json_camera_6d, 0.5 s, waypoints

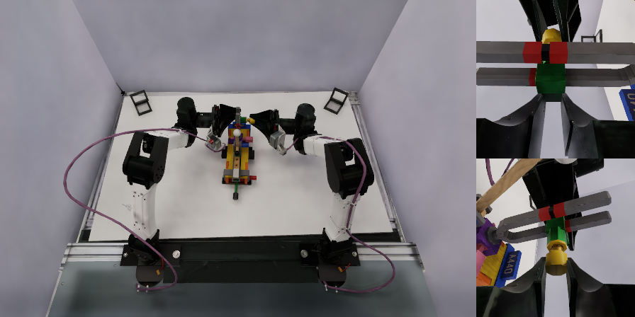R 54 -140 969, -100 -3 2, 0 -73 -68, 22. L -4 -166 985, 100 3 -4, 2 53 85, 20. Camera 961, -1 -51 -86
{"right": {"position": [0.054, -0.140, 0.969], "rotation": [-0.035, 0.682, -0.730, 0.003, -0.731, -0.683], "gripper": 0.022}, "left": {"position": [-0.004, -0.166, 0.985], "rotation": [-0.045, 0.846, -0.532, 0.016, 0.533, 0.846], "gripper": 0.020}}

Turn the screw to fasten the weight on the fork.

{"right": {"position": [0.052, -0.141, 0.967], "rotation": [-0.034, 0.245, -0.969, 0.018, -0.969, -0.245], "gripper": 0.019}, "left": {"position": [-0.004, -0.168, 0.981], "rotation": [-0.029, 0.853, -0.521, 0.018, 0.522, 0.853], "gripper": 0.016}}
